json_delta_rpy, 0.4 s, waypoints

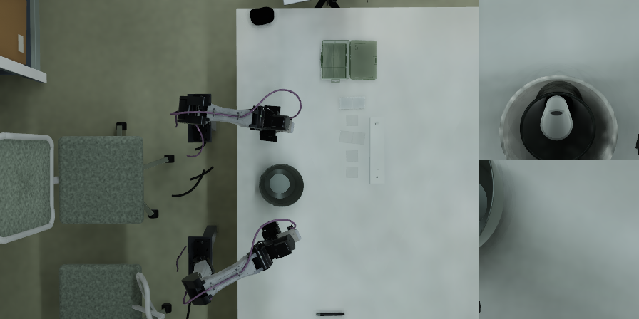R 321 -158 202, 36 17 -92, 43 -90 0, 89. L 306 275 103, 34 -4 -94, -12 -99 0, 89. Camera 173 176 1987, -1 -2 -100, 100 0 -1

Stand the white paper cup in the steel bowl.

{"right": {"position": {"x": 0.1, "y": 0.0, "z": 0.1}, "rotation": {"roll": 0.1, "pitch": 0.1, "yaw": 0.1}, "grip": 1.00}, "left": {"position": {"x": 0.4, "y": 0.1, "z": -13.2}, "rotation": {"roll": 0.0, "pitch": 0.4, "yaw": 0.0}, "grip": 1.00}}
